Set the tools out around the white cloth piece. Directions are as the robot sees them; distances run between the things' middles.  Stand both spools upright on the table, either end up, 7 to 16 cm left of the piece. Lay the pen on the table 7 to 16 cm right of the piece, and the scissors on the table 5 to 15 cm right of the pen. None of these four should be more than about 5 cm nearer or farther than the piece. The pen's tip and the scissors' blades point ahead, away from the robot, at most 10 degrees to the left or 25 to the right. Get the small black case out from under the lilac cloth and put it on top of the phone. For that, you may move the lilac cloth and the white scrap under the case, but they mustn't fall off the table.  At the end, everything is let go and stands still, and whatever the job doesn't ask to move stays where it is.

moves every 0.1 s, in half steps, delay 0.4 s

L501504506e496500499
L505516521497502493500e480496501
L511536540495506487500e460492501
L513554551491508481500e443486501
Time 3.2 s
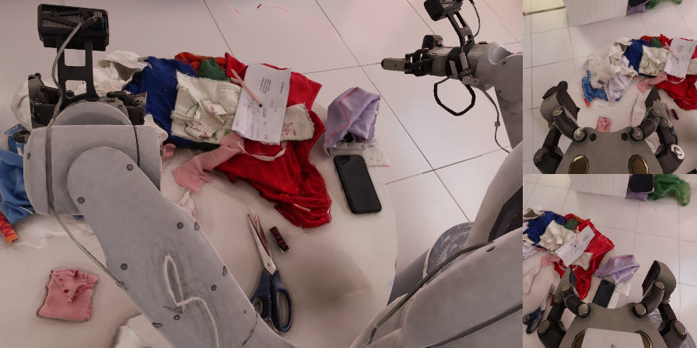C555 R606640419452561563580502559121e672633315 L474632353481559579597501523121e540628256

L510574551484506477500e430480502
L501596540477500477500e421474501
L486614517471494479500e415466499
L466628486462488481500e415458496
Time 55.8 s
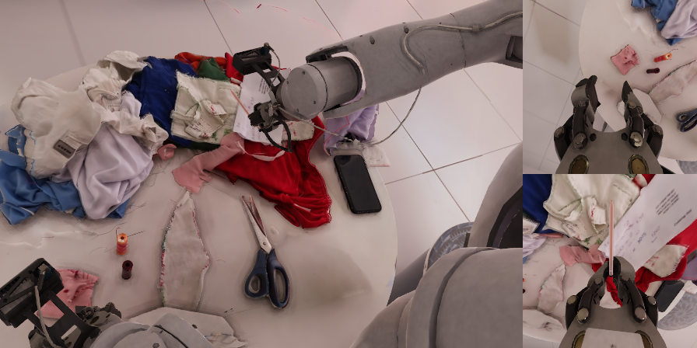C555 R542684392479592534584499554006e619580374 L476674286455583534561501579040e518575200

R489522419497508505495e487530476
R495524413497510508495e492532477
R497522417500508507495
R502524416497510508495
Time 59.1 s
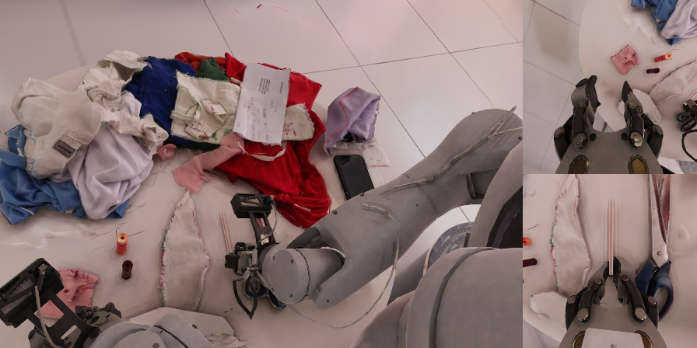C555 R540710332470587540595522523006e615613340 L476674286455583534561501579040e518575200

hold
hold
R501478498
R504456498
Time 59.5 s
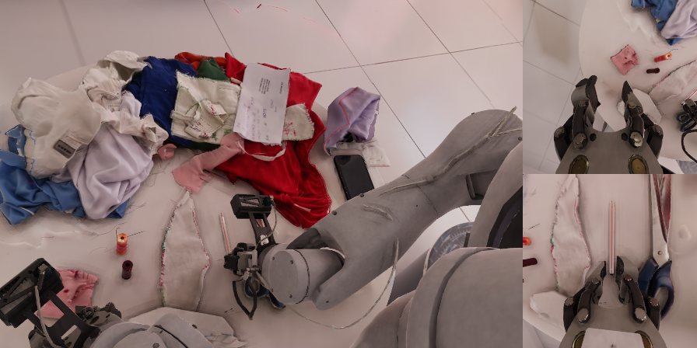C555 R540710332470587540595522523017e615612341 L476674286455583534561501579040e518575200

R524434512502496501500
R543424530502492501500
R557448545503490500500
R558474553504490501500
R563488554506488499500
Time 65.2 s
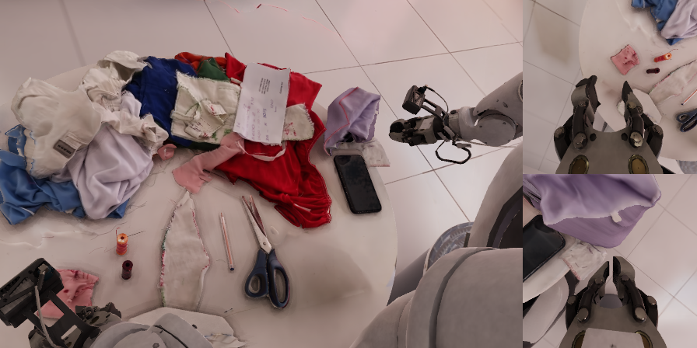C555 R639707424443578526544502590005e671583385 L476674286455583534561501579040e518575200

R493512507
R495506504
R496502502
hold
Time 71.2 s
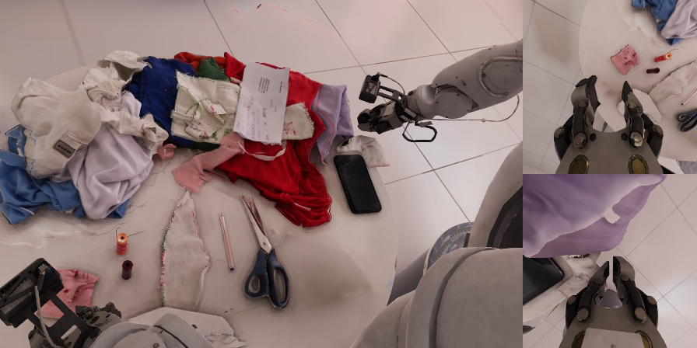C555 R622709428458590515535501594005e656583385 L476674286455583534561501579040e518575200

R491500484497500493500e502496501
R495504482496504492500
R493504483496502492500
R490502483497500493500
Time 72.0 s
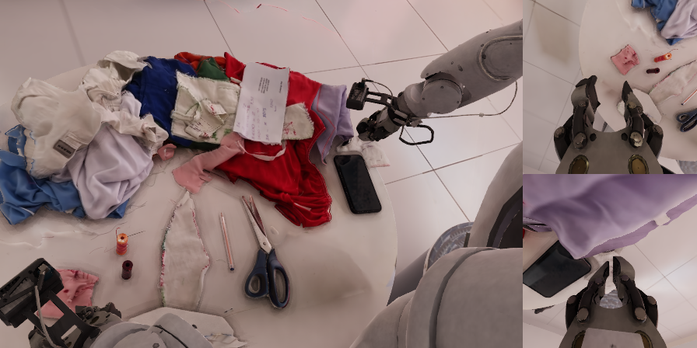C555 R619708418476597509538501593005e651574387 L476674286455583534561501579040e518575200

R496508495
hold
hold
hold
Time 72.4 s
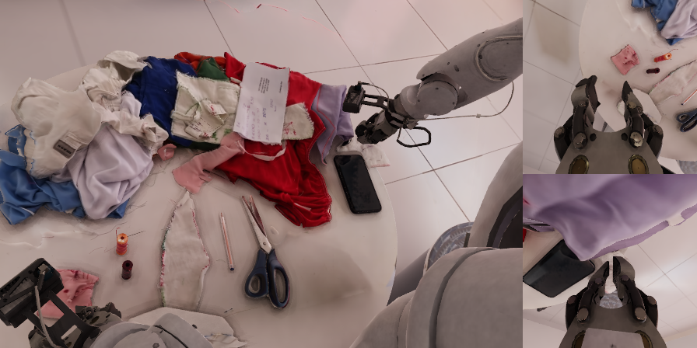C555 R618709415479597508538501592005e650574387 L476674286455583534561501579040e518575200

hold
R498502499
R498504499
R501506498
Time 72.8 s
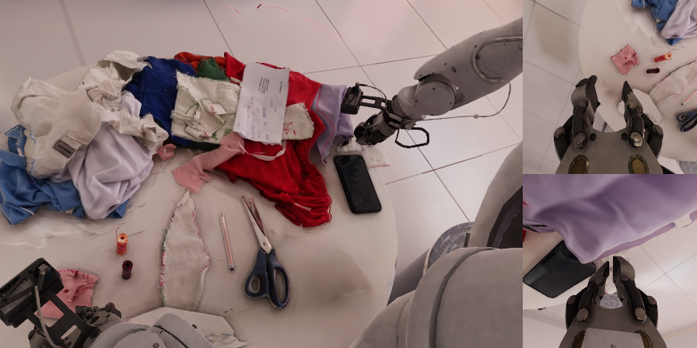C555 R618710415479597507538501592005e649575387 L476674286455583534561501579040e518575200

R501508498
R500510500
R498510499
R498508499
R498506499
R500500500
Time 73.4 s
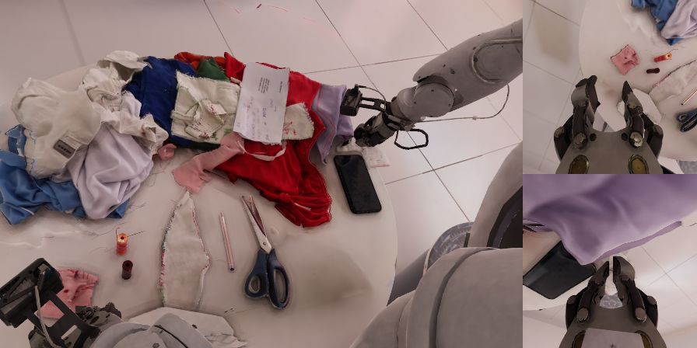C555 R618711415479598507538501592005e649576387 L476674286455583534561501579040e518575200

R500500500
hold
hold
hold
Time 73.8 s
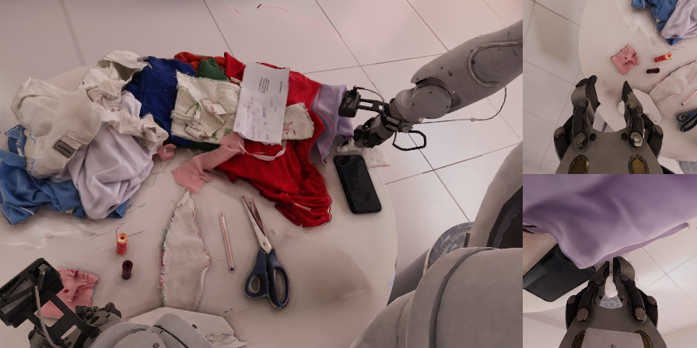C555 R618712415479597507538501592005e649577386 L476674286455583534561501579040e518575200

hold
hold
R500504500
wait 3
R499502494
R500502490
R498500486
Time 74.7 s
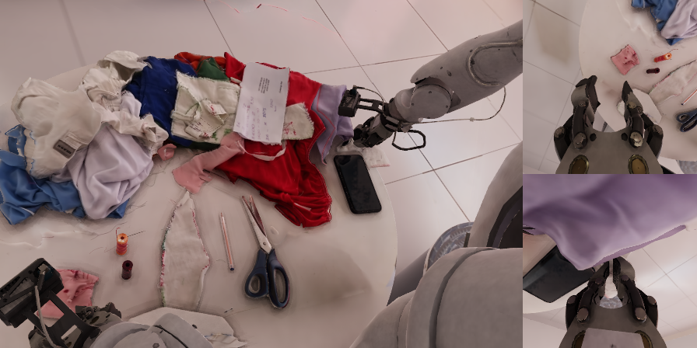C555 R618712416479597508539501592005e649577386 L476674286455583534561501579040e518575200

R495498482
R494500481
R494500484
R494500484
R494500484
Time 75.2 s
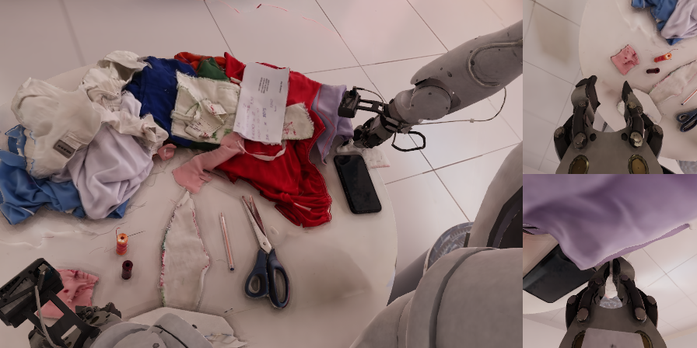C555 R617712414479597508539501592005e649577386 L476674286455583534561501579040e518575200

R495500489
R497498493
R499498494
R498498496
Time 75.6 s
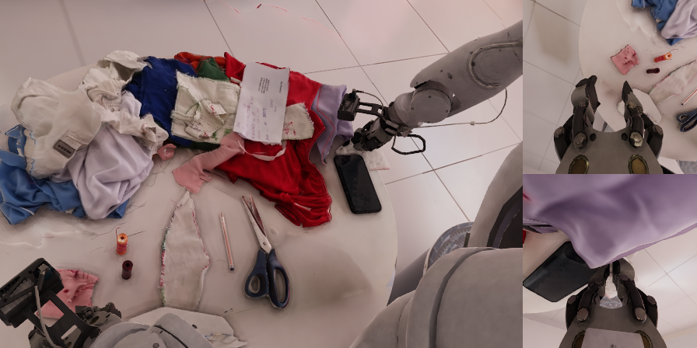C555 R617712412479597508539501592004e648576387 L476674286455583534561501579040e518575200

R500500500
hold
hold
hold
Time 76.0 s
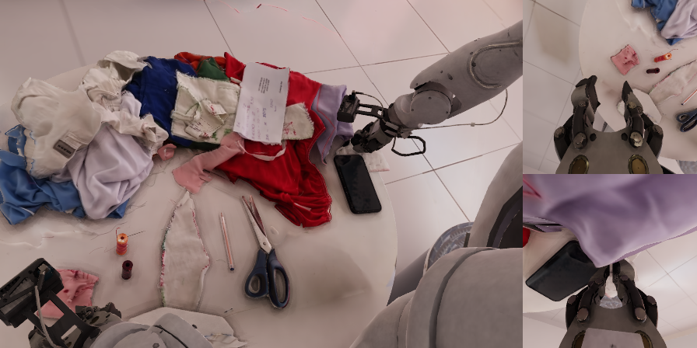C555 R617712411479598507538501592004e648576387 L476674286455583534561501579040e518575200

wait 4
R501494498
R505486496
R503476485500508503500
R501468474503516507500
R489470456501524513500
R481474447501530516500
R469482444501532516500
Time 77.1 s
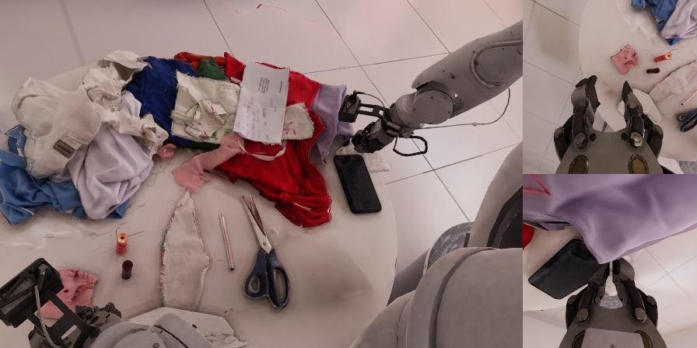C555 R617710410479597508540501592004e650573387 L476674286455583534561501579040e518575200

R461488444500532517500
R452496447500532517500e533530499
R452502447500532514500e531542495
R448504452499532516500
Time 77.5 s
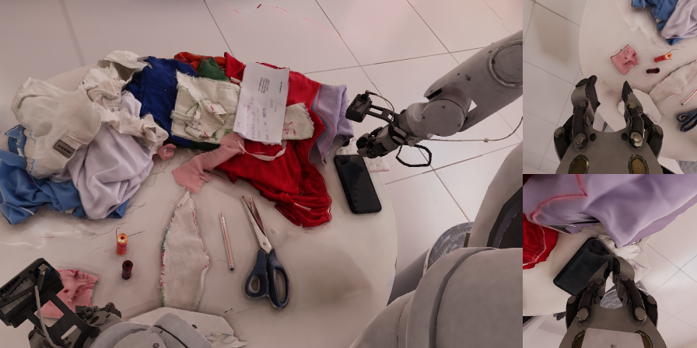C555 R614705402472595516557503582004e655571388 L476674286455583534561501579040e518575200

R453506460500528514500
R468506473500518510500
R473508479499514509500
R475508487500514507500
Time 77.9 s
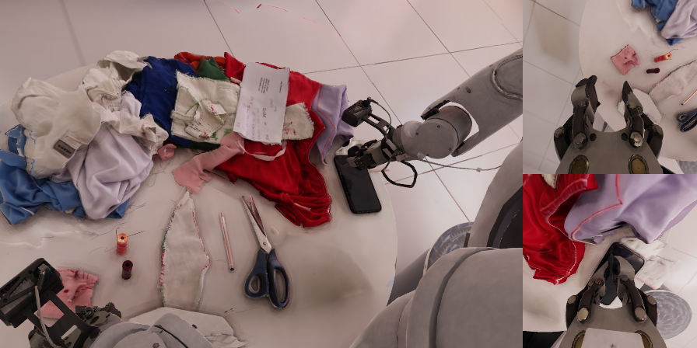C555 R604704393466591525574510567004e659576387 L476674286455583534561501579040e518575200

R474508492501514506500
R477508491499510504500
R481506492499508504500
R491504496
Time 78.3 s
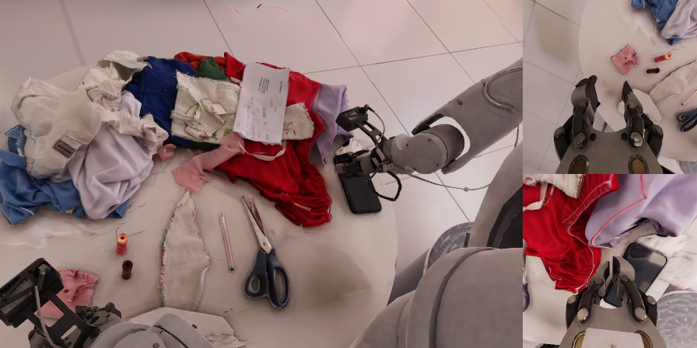C555 R598705390463588530581514557004e659582386 L476674286455583534561501579040e518575200

R490504498500504503500
R487504498500506503500
R483506496500508503500
R485506497500506503500
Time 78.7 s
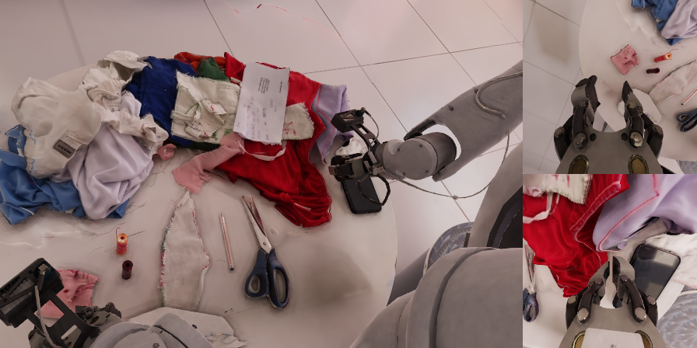C555 R595707389463587532584516552004e658586385 L476674286455583534561501579040e518575200

R492502497e505512496
Re508506499
hold
hold
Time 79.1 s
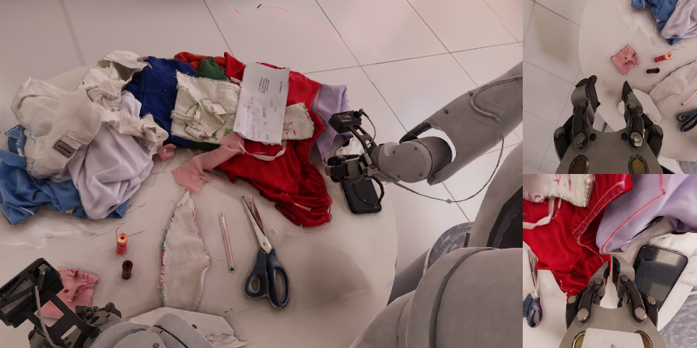C555 R593708389462586535585518549004e658588384 L476674286455583534561501579040e518575200

hold
hold
hold
hold
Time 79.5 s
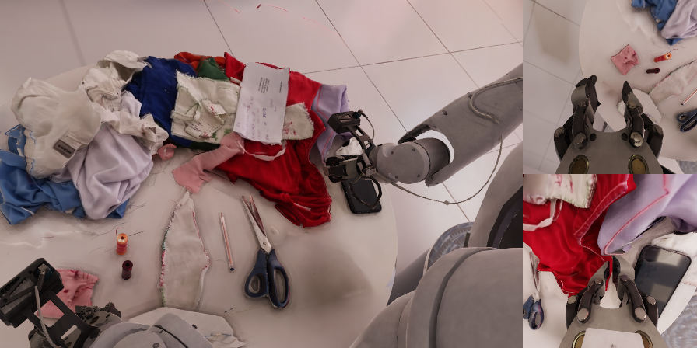C555 R593708389462586535586518549004e659589384 L476674286455583534561501579040e518575200

hold
R498500506
R498500510
R495500521
R493500524
R493498520
R496498517
R497498515
R497498518
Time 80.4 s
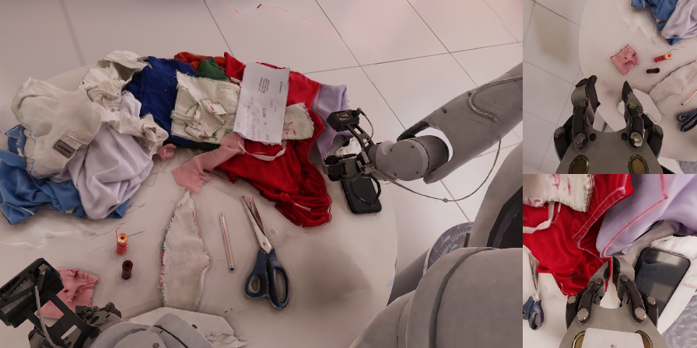C555 R592708391463586534586518548004e658589384 L476674286455583534561501579040e518575200

R498500513
R498500513
R498500510
R499498509
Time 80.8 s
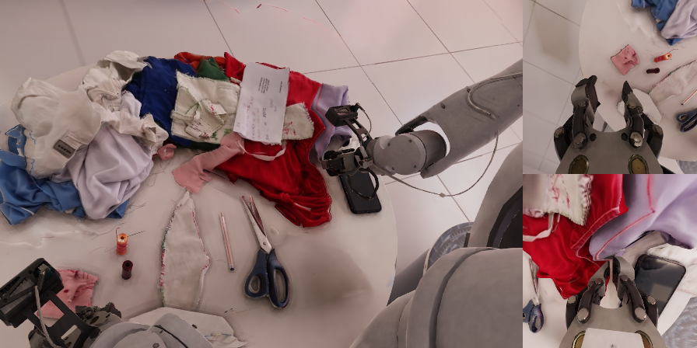C555 R592708394462586534586518548004e658588384 L476674286455583534561501579040e518575200

R498498506
R498500503
hold
hold
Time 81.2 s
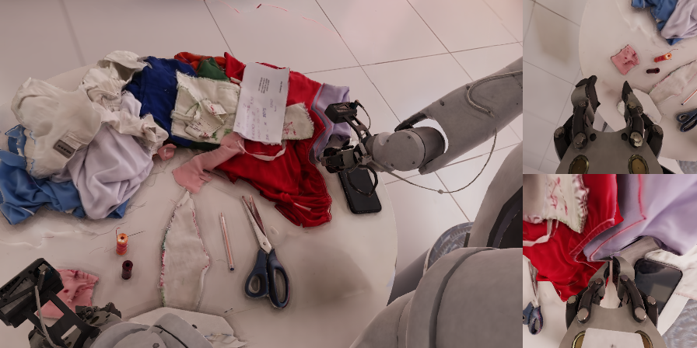C555 R592708396462586534586518548004e658588384 L476674286455583534561501579040e518575200

hold
hold
hold
R506494495
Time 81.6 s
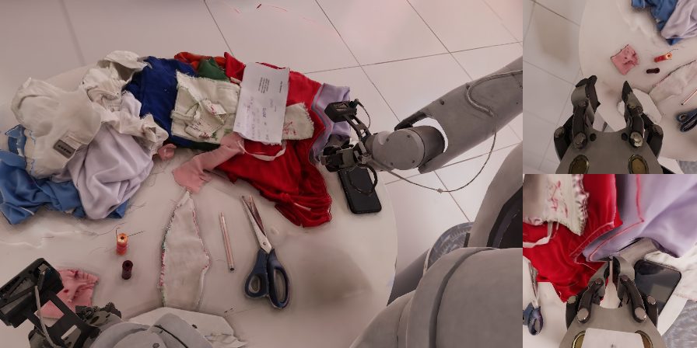C555 R591708396462586535586518548004e658588384 L476674286455583534561501579040e518575200

R514488490
R538486495499490494505
R558486504500480490505
R572490519499474487511
R574494527499472487508
R555494526500480490505e528474505
R551496531501480488508e525476503
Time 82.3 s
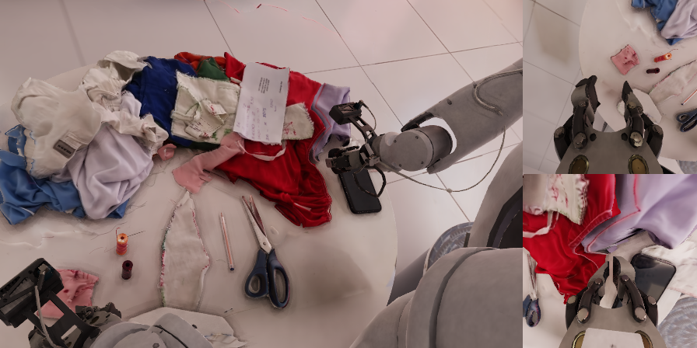C555 R597706394462587531582516555008e661584385 L476674286455583534561501579041e518575200

R557498537499474487507
R544498535501482491505
R537500545502482490508
R538506551499472487507
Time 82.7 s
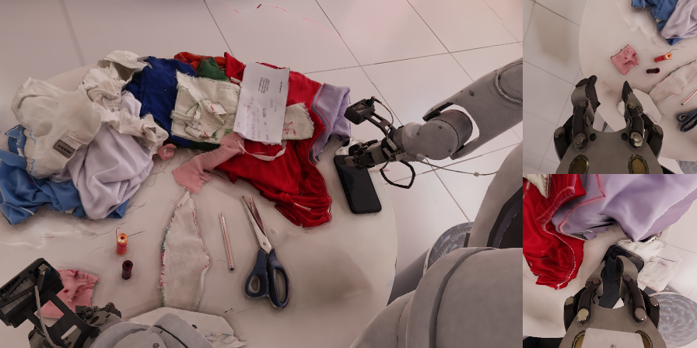C555 R609705398464591523571511569018e665577387 L476674286455583534561501579041e518575200

R530502551502480490505
R524504553502480490508
R523508555498472489507
R523506555502480490500e494508498
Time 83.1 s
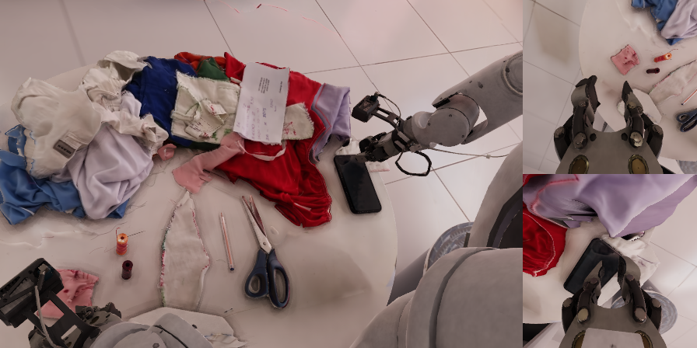C555 R617706405468594516559506581028e665574388 L476674286455583534561501579041e518575200

R513508548501484491505e494516498
R504512539497482493505
R504510547502484494500
R496510534502490497500
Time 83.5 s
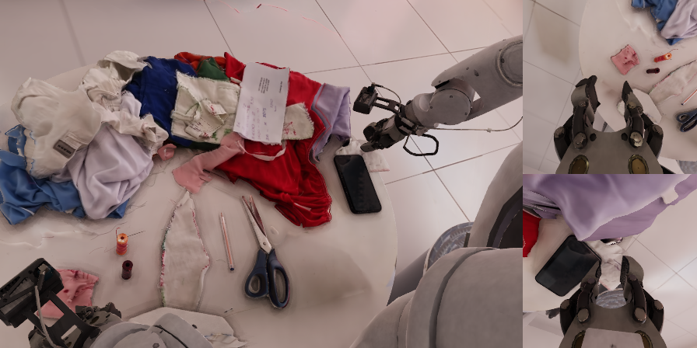C555 R622707416473596512546502589035e662574388 L476674286455583534561501579041e518575200

R492512521500492497500
R490510518500494497500
R489508516501494498500
R491506513
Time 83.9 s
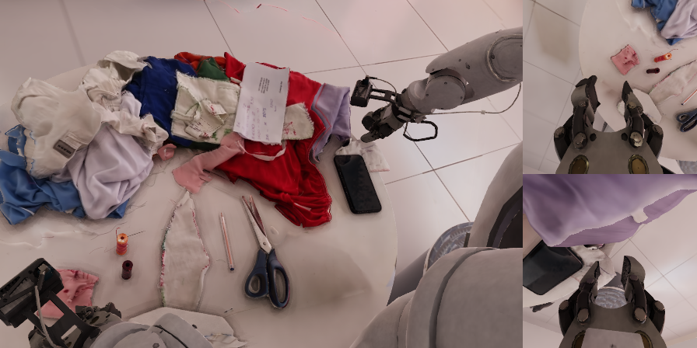C555 R622709423476597508536501593039e659577387 L476674286455583534561501579041e518575200

R492506511500496500500
R490506510
R490506510500496500500
R493506507
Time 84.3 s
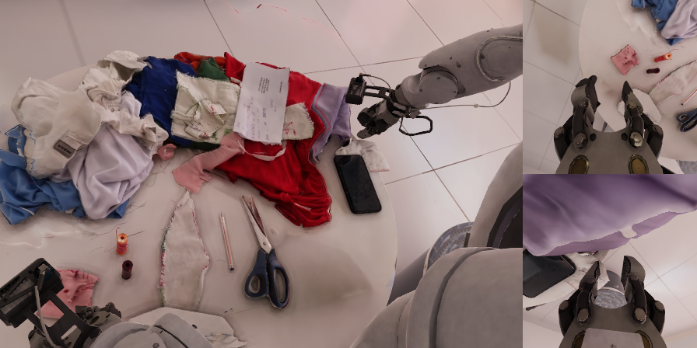C555 R621710426477597507532501595039e656581386 L476674286455583534561501579041e518575200

R497504505
hold
hold
hold
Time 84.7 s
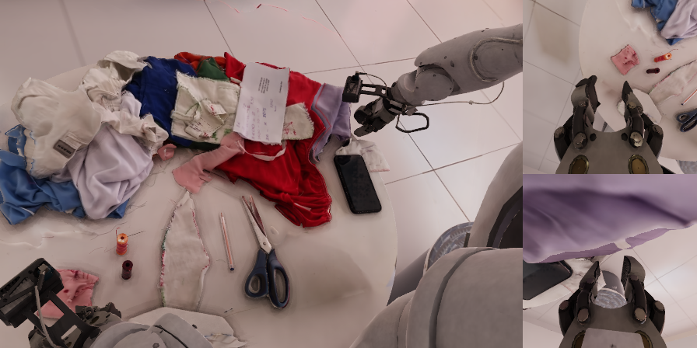C555 R619711428476597507530501595039e655583386 L476674286455583534561501579041e518575200

hold
R494500498
R490500498
R486502500
R486504500
R491504499
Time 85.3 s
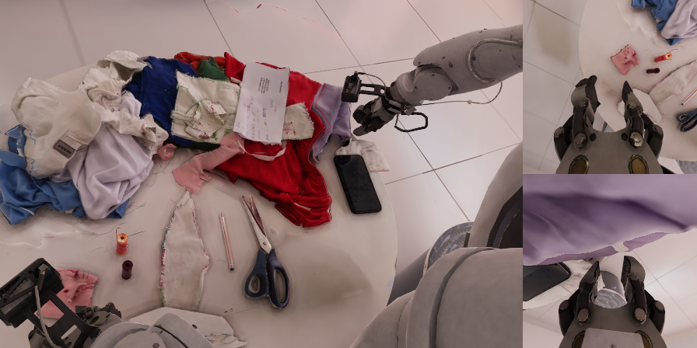C555 R619712428477597507530501595039e654584385 L476674286455583534561501579041e518575200

R496506499
R497506500
R498508499
R498506499
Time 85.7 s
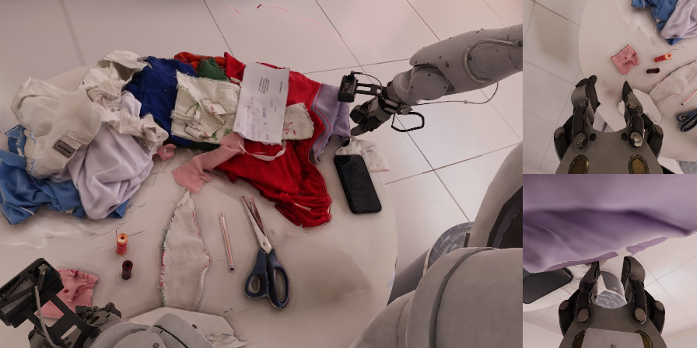C555 R617712428477597507530501595040e653585385 L476674286455583534561501579041e518575200

R500500500
R500500500
R500498500
hold
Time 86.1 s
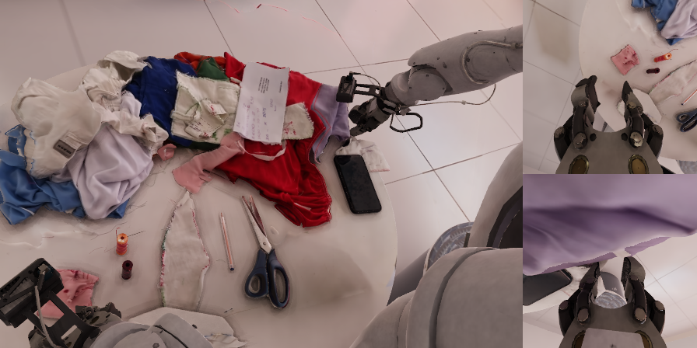C555 R617713429476597507530501595040e653586384 L476674286455583534561501579041e518575200

hold
hold
hold
R501498496
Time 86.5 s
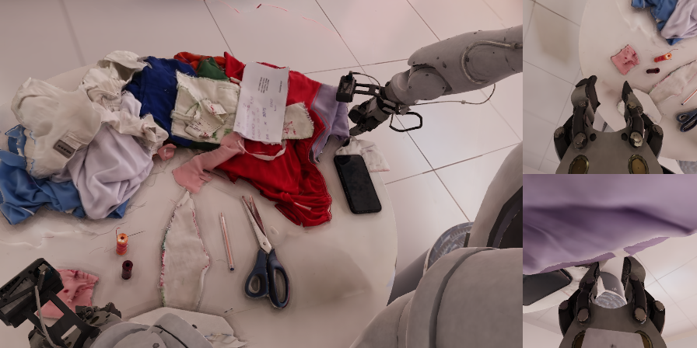C555 R617713429476597507530501595040e653586385 L476674286455583534561501579041e518575200

R499498492
R502498487
R506498485
R510498482
R510498485
R509498491
R507500493
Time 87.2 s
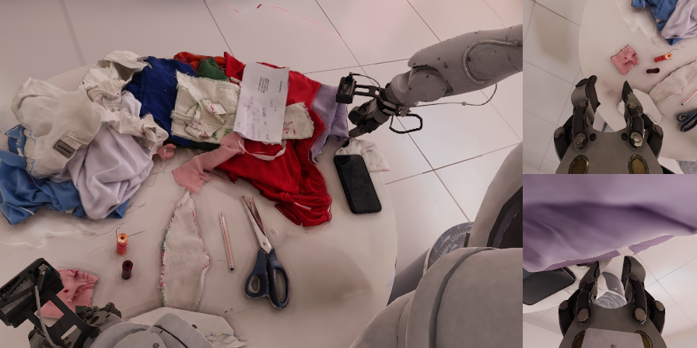C555 R616712426476597506530501595040e653584385 L476674286455583534561501579041e518575200

R507500493
R507500490
R507498490
R507498490
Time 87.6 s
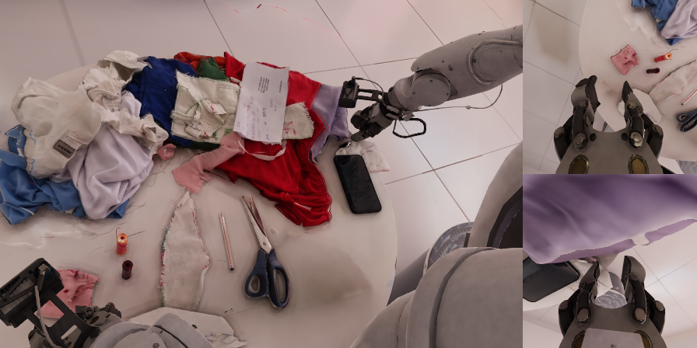C555 R618712424476597506530501595040e654582386 L476674286455583534561501579041e518575200

R506498495
R504500498
hold
hold
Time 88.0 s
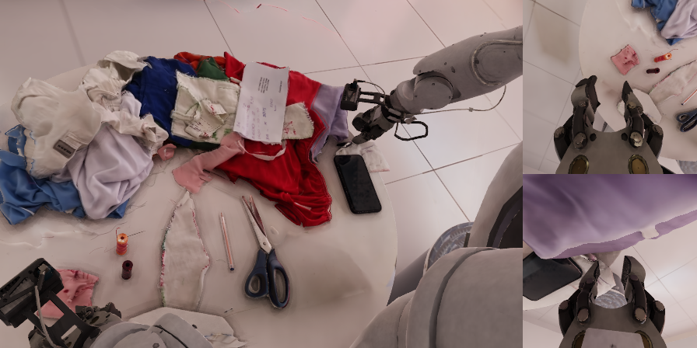C555 R618712422476597506530501595040e655581386 L476674286455583534561501579041e518575200

R504494501
R506490499
R498488486501492498494
R490488473501486498494
R489492478500490500500
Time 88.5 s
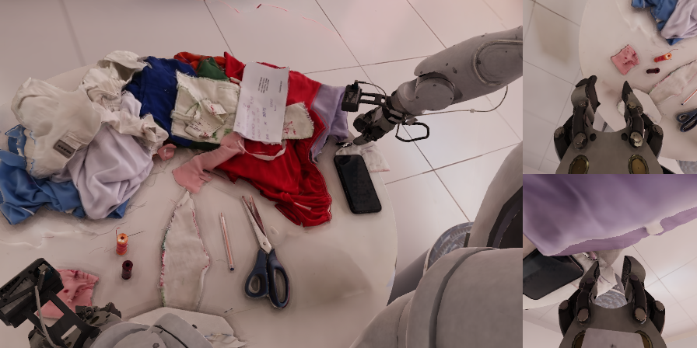C555 R619712421476597506530501595040e655580387 L476674286455583534561501579041e518575200

R487498484498492499500
R487502484500490497500
R484502481501490498500
R489502485500494500500
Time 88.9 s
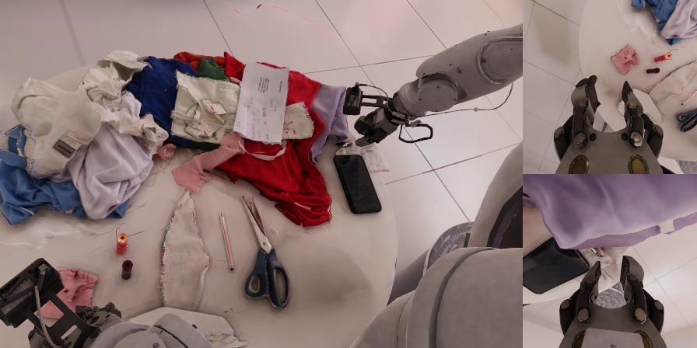C555 R618710418477597505525501597035e655577387 L476674286455583534561501579041e518575200

R489504492
R488508496
R486510495
R488508496
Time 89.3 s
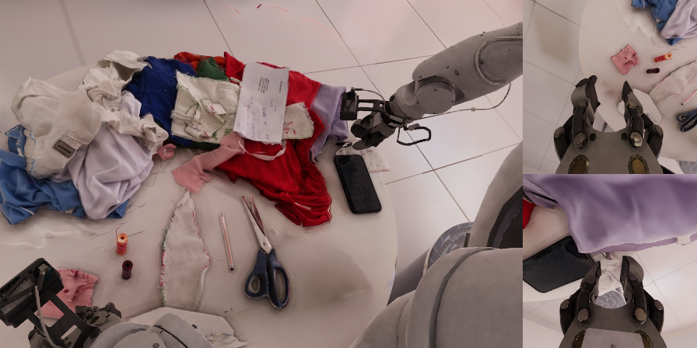C555 R616710414477597504519501598035e654577387 L476674286455583534561501579041e518575200

R490506498
R491504499500498500465
R492502497500498500465
R494500498500498500478
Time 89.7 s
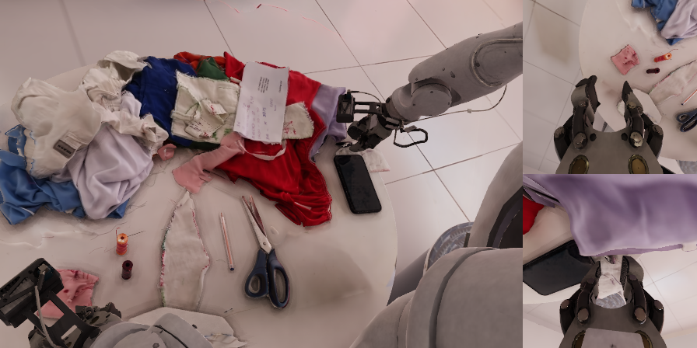C555 R614711414477597504519501598035e652578387 L476674286455583534561501579041e518575200

hold
hold
hold
hold
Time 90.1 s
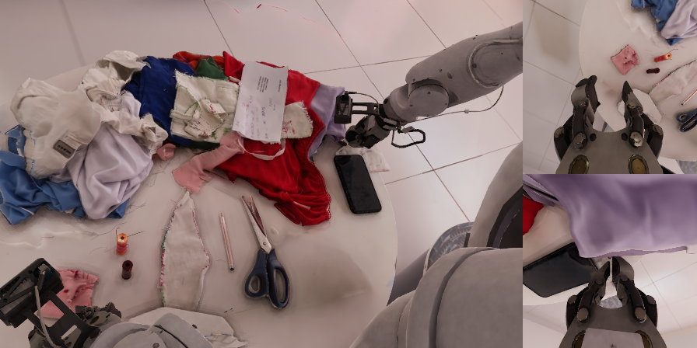C555 R613712413478597504518501598000e652578386 L476674286455583534561501579041e518575200

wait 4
R504494501500502500514
R509488501502502501506
R513482509506508509511
R519482515510514514506
R520486517511520520521
R514488515512522521516
